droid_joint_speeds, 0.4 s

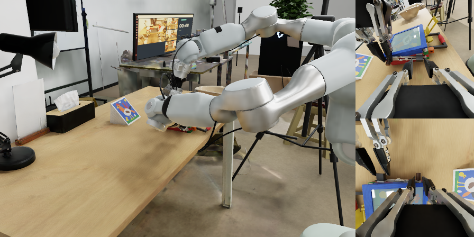R joints 37 82 -90 51 53 -26 -47, 684 39 53, 23 28 -93, 97 0 25, 20. L joints -4 -48 51 -65 -41 -11 54, 595 57 35, 14 -85 -51, -97 -2 -24, 29. Camera 121 1120 484, 40 -86 -33, -91 -42 0

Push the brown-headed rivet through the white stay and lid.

[0.10, -0.04, 0.02, 0.11, 0.02, -0.07, -0.02, 0.78, -0.03, 0.12, -0.02, -0.06, -0.03, 0.00, 0.08, 0.70]
